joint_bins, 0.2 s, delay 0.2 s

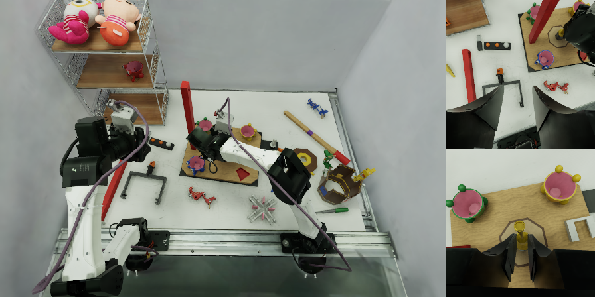R joints 54 124 99 -40 54 60, 381 12 102, 81 -29 -51, -33 -94 0, 16. L joints 5 52 72 -58 23 10, 234 273 293, 76 -31 -57, -31 -95 11, 45. Camera -160 31 953, 51 -2 -86, 1 -100 3

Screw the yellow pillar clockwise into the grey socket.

128 128 128 128 128 127 0 128 128 128 128 128 128 134
